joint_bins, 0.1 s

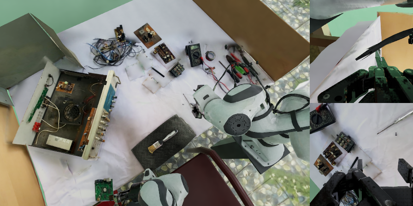R joints 60 -30 -13 -165 -57 135 37, 313 -167 203, 51 -16 -84, -63 59 -50, 60. L joints 9 -40 -108 -173 -15 120 -49, 141 370 88, 27 86 -42, 13 40 91, 3. Camera 177 127 972, 26 -16 -95, -53 -85 0

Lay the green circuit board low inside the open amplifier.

128 128 128 128 128 128 128 173 129 127 128 128 128 129 129 1
